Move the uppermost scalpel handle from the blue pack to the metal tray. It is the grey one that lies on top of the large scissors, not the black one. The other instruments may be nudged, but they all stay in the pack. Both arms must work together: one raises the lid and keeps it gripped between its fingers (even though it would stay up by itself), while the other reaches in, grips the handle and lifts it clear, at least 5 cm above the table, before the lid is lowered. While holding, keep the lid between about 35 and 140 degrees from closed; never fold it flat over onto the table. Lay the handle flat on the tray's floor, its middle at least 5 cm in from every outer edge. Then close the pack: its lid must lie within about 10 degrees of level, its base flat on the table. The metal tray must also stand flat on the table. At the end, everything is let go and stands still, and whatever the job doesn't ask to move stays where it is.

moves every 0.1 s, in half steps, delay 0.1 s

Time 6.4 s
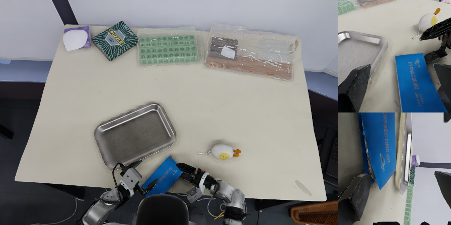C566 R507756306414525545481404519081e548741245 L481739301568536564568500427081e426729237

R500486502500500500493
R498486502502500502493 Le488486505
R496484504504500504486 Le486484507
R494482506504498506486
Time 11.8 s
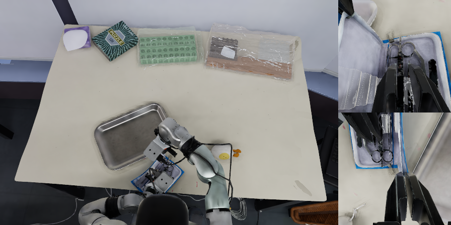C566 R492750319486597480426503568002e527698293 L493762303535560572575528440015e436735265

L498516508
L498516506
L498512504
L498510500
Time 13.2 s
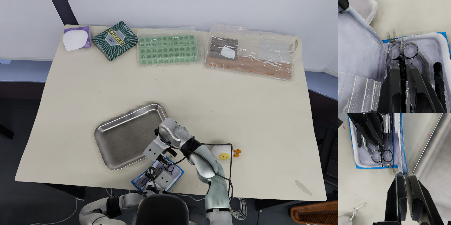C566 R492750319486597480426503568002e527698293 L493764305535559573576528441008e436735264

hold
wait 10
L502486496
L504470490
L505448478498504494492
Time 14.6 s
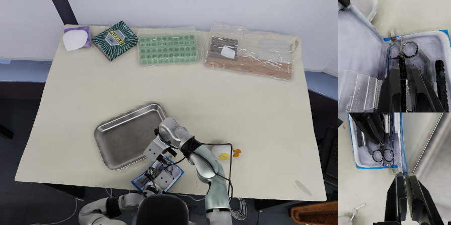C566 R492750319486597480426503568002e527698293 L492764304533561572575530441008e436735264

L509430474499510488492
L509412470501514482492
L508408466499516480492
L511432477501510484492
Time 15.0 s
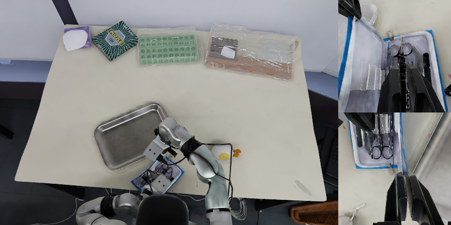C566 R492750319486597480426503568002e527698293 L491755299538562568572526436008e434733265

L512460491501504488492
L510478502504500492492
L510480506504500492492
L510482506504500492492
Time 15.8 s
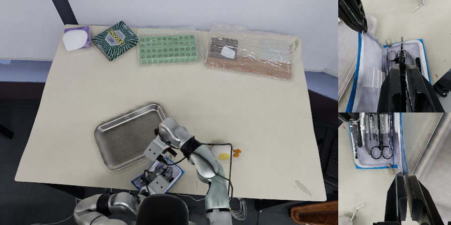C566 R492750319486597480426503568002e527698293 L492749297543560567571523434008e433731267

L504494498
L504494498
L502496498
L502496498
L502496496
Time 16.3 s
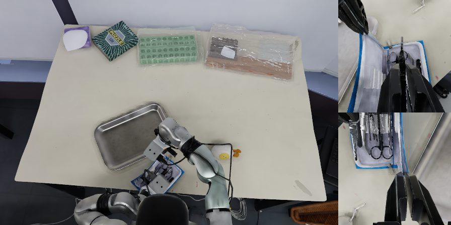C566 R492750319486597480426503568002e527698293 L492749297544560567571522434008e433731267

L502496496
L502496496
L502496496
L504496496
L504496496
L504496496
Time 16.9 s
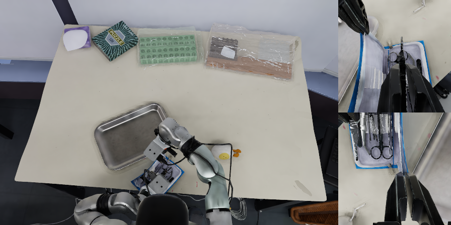C566 R492750319486597480426503568002e527698293 L492749298543560568572523434008e433731267

L504496496
L484468499495514488492
L462440504489524480492
L439432517493526480492e506526458
L421442530499520488492
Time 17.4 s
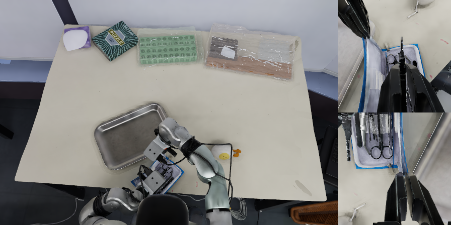C566 R492750319486597480426503568002e527698293 L490743298555560558567511426008e434735263

L435466529500510496492
L440484541
L438498549498498500492e444454460
L433496561504496504492
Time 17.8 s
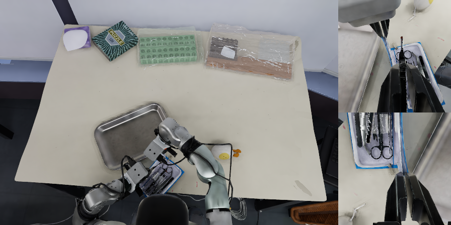C566 R492750319486597480426503568002e527698293 L479739302562559551560506420008e429732258

L437502567
L426516579492488494492
L425520575492484498492
L431532577492484500492
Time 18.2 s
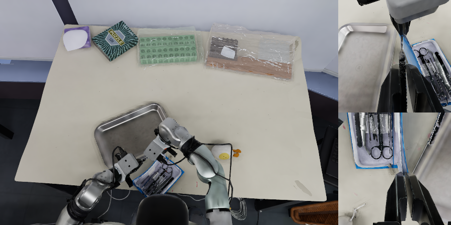C566 R492750319486597480426503568002e527698293 L472738309564558550556509418008e422723255

L436542585492484500492
L441542573492484500492
L447552572490482502492
L453558576490484502492
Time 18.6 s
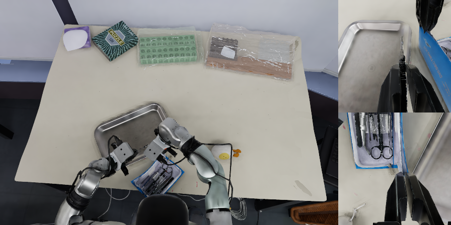C566 R492750319486597480426503568002e527698293 L468741319564558550556509417008e422722258

L455554568490484502492
L453560562488484503492
L455558562490484502492
L457556564492482502492
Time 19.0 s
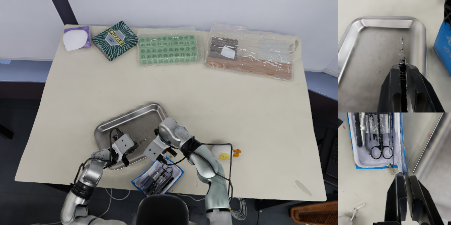C566 R492750319486597480426503568002e527698293 L468747329564559549556508417008e425723264

L456546542490482504492
L456540536492484504492
L458536536492486504492
L460536538492486502492
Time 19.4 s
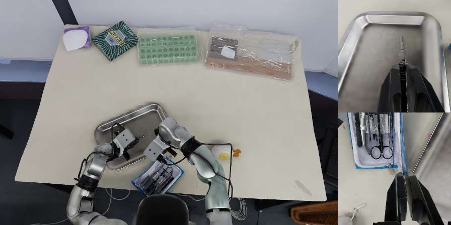C566 R492750319486597480426503568002e527698293 L467752334564559549556508418008e428725268

L459536532492484502492
L459534528492484502492
L459530528492486502492
L461528528492486502492
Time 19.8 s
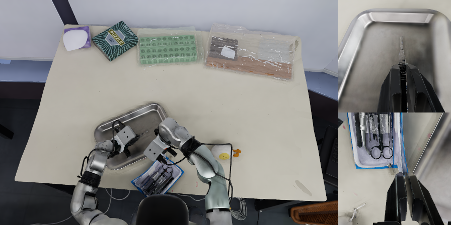C566 R492750319486597480426503568002e527698293 L467755338563559550556508418008e430725271

L461528526492486502492
L461528522492486502492
L461524516492486502492
L462520512492486502492
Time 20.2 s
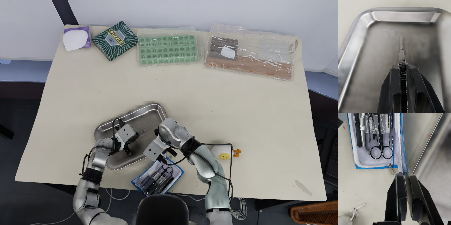C566 R492750319486597480426503568002e527698293 L467756341563560550556508418008e432725273

L464518510492486502492
L464518510492486502492
L464518512492486502492
L466516510494486502492
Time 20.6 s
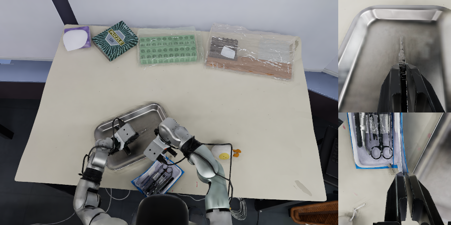C566 R492750319486597480426503568002e527698293 L466757341562560550557508418008e432725273

L476510507496490502492
L486504505498494500492
L490506500
L494500502
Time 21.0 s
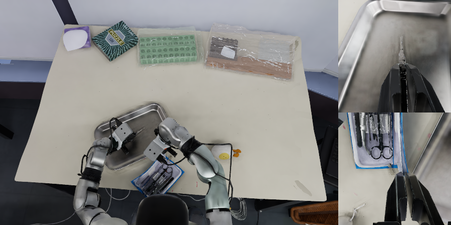C566 R492750319486597480426503568002e527698293 L463759342560562551561506421008e432725273

L498500500
hold
hold
hold
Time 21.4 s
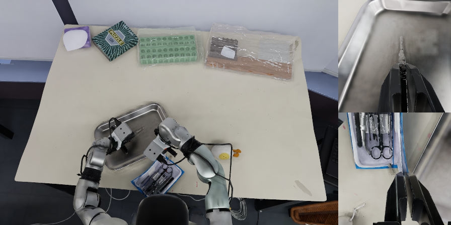C566 R492750319486597480426503568002e527698293 L462759342559562551561506421008e432725273

L500510500
L500520500
L500526498
L502528496
L502524496
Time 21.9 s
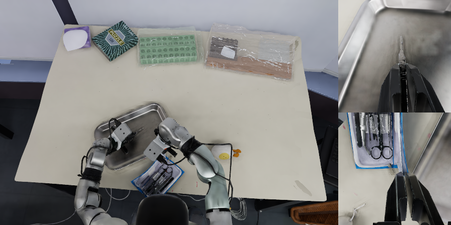C566 R492750319486597480426503568002e527698293 L462761342560561552561507421008e433726273

L502522498
L504522496
L504524496
L504520496
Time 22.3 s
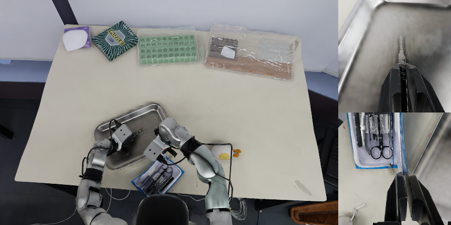C566 R492750319486597480426503568002e527698293 L462763342560561552561507421008e434727274

L504514496
L504508496
L504508496498502500514
L504508496498502500510
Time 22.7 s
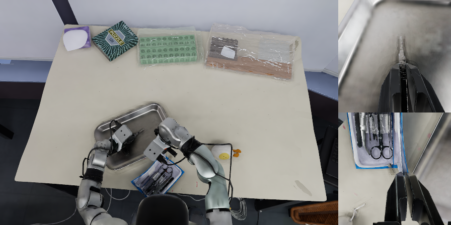C566 R492750319486597480426503568002e527698293 L462765342560561552561507421009e434727274

L504508496498500500506
L504504498
L504502498
L502504498
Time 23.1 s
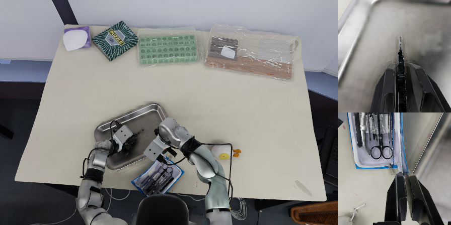C566 R492750319486597480426503568002e527698293 L462765342560562552561507421018e434727273

hold
hold
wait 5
R508502496513502513498 L494484494
R516500489523502525498 L487464489
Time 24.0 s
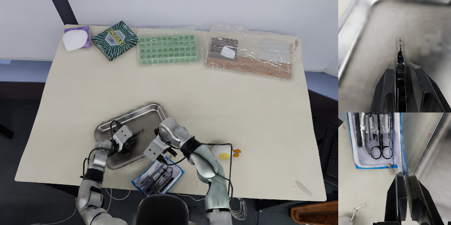C566 R493750319485597481427502568002e530698292 L462765342559562552561507421017e434727273

R515502479532500533498 L475448479500500500511
R509502478534498533498 L471434477504502498511
R509500478532498533498 L465430472504502496519
R509502480532498533498 L461428470506502496515
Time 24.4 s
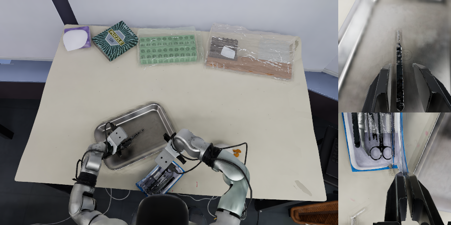C566 R497750317466594497430476567002e548698290 L457760337558565550561506421031e428724269

R503500486521498523498 L475444481506500496507
R503502486521498521498 L475442481506500496515
R507504484525498527498 L465438476506500496515
R503502486521498521498 L467448481506500498507
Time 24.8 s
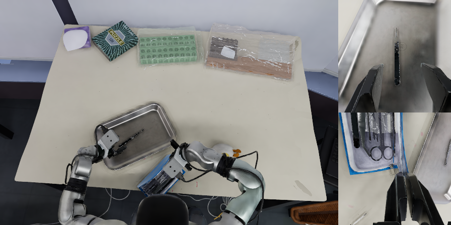C566 R500750314452587511435456563002e558699284 L451753331558565550561505421052e423721264

R505504486521496523498 L490460498508500496500
R509506486525496527498 L498474506508500496500
R513508481530498533498 L494482506
R513510481531498531498 L494484506
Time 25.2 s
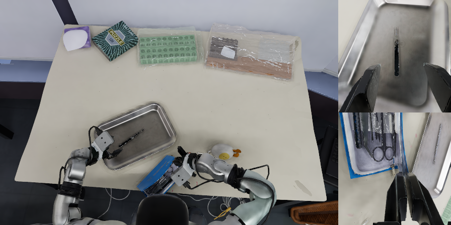C566 R502751312438575523445437555002e566702276 L449749329559563550561505421056e421718261

R519518479521496519514 L496484506
R527524473510496508512 L496484506
R521520481508496506507 L496488506
R512506497512498505500 L498492504
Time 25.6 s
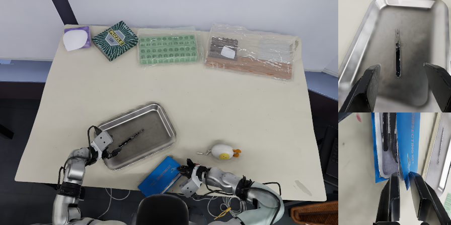C566 R507759305432568527450430551013e571704269 L448748329559562551562506422056e421718261

R502500504510498506500 L498494502
R504500510510500504500 L500496502
R505502512510500504500
R502502510510500504500
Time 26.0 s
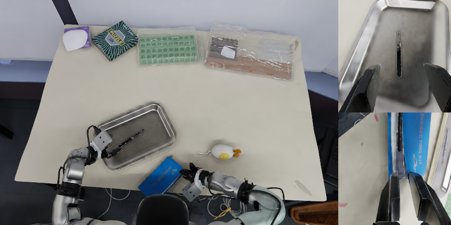C566 R509762303432568528450429550013e572705267 L448747330559562552562506422056e421718261

R499496512508500506500
R497494512508500506500
R497496514508500506500
R497498512508498504500
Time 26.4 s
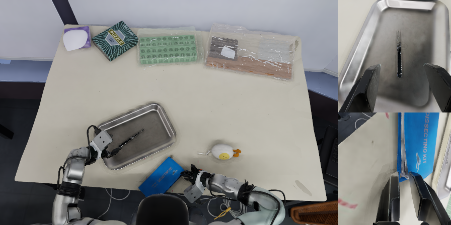C566 R510765302432568528450429550013e572706267 L448747330559562552562507422056e421718261

R497494514508498504500
R499496512506500504500
R501500512506500502500
R500498510
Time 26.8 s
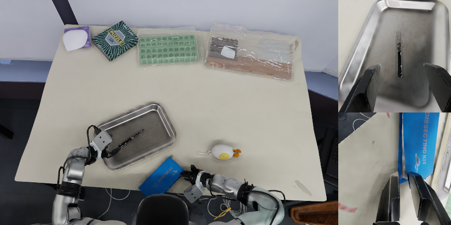C566 R510765303430566529451427548013e572707267 L448747330559562552562507422056e421718261

R500498508
R502498508
R502498508
R502498508
R502498508
R502498508
R502498508
R502498508
R502498508
R502498508
R502498508
R502498508
R508484504
R516468499
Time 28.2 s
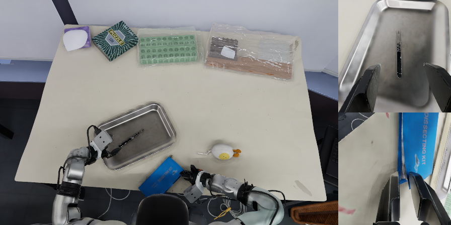C566 R510765303430565529451427547013e572707266 L448747330559562552562507422056e421718261

R538448496504502500522
R550428500504500506522
R558416503506498510533
R558412503507498512523
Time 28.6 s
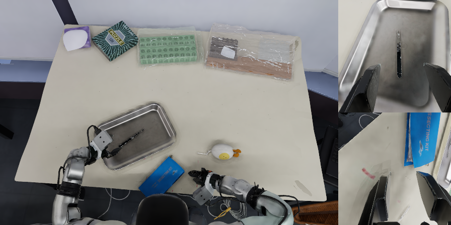C566 R520760300434569529448430549039e575699261 L448747330559562552562507422056e421718261

R534436506506498510512
R506460510506498508500
R491476514508498508500
R495478518508502506500
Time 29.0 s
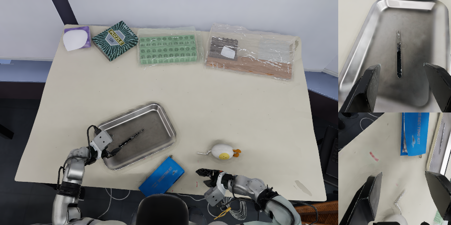C566 R526753298432568527449429549056e576692257 L448747330559562552562506422056e421718261

R495478518508502506500
R495480518508502506500
R497484514508502504500
R500490510
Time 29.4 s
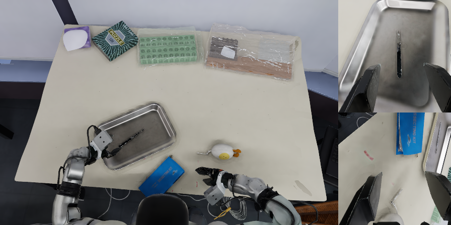C566 R526751300431566529450427547056e576692257 L448747330559562552562506422056e421718261

R500494506
hold
hold
hold
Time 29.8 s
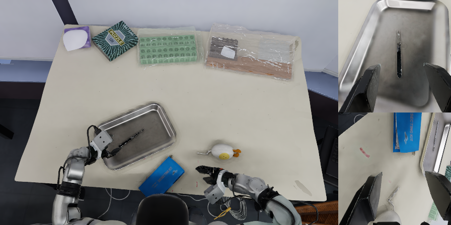C566 R526750301431565530451426546056e576692256 L448747330559562552562506422056e421718261

hold
hold
hold
hold
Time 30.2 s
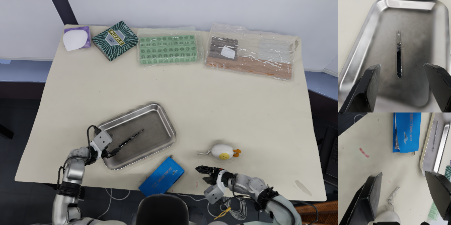C566 R526750301431565530451426546056e576692256 L448747330559562552562506422056e421718261

hold
hold
hold
hold
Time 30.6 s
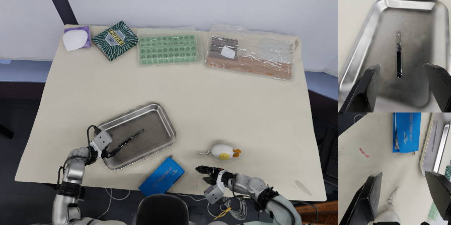C566 R526750301431565530451426546056e576692256 L448747330559562552562506422056e421718261

hold
hold
hold
hold
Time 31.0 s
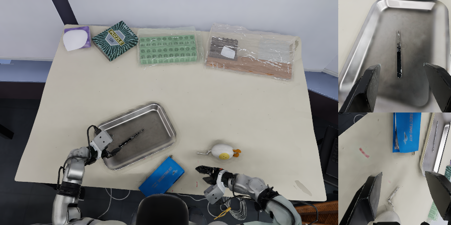C566 R526750301431565530451426546056e576692256 L448747330559562552562506422056e421718261

done
